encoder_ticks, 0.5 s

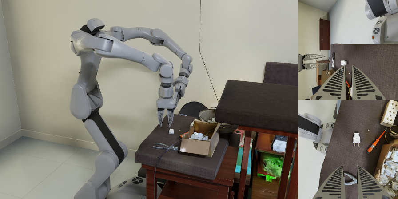R joints 36 -43 -123 -94 30 -25 62, 523 -180 108, -3 10 -99, 97 25 0, 38. L joints -25 44 136 -63 49 -56 42, 490 112 102, -3 -81 -59, -3 59 -81, 17. Camera 967 -1668 823, -32 88 -34, 94 34 0
2456,1556,646,978,2387,1758,2749,38,1764,2554,3601,1331,2602,1412,2524,17

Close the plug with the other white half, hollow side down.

2476,1555,628,978,2396,1771,2744,39,1764,2554,3601,1331,2602,1412,2524,17
